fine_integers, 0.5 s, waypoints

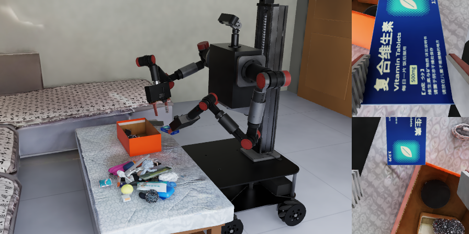R 391 -75 227, -10 24 -97, 92 39 0, 69. L 350 9 145, 29 -69 -67, -92 -39 0, 50. Camera 943 1677 869, -32 -88 -34, -94 34 0
39085,-7498,22739,-16124,-24282,-2198,6852,35045,899,14510,20973,-13924,9317,4976

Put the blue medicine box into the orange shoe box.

37510,-4800,14139,-16116,-24278,-2221,6706,35060,883,14490,20960,-13945,9314,4659
